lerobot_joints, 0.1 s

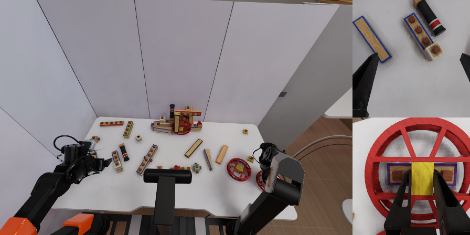R joints -28 100 -59 38 -27 76, 208 -528 46, -12 -50 -86, -97 26 -2, 24. L joints -1 60 -51 34 0 1, 225 327 175, 69 -1 -72, -3 -100 -1, 97. Camera -100 -13 808, 70 -1 -72, 3 -100 4
{"right_j1.pos": -27.7, "right_j2.pos": 100.2, "right_j3.pos": -58.6, "right_j4.pos": 38.3, "right_j5.pos": -27.4, "right_j6.pos": 76.0, "right_grip.pos": 24, "left_j1.pos": -1.0, "left_j2.pos": 59.9, "left_j3.pos": -51.4, "left_j4.pos": 33.8, "left_j5.pos": 0.3, "left_j6.pos": 1.1, "left_grip.pos": 100}

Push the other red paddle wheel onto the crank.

{"right_j1.pos": -27.5, "right_j2.pos": 101.1, "right_j3.pos": -57.9, "right_j4.pos": 37.5, "right_j5.pos": -27.4, "right_j6.pos": 76.4, "right_grip.pos": 0, "left_j1.pos": -1.0, "left_j2.pos": 59.9, "left_j3.pos": -51.4, "left_j4.pos": 33.8, "left_j5.pos": 0.3, "left_j6.pos": 1.1, "left_grip.pos": 100}
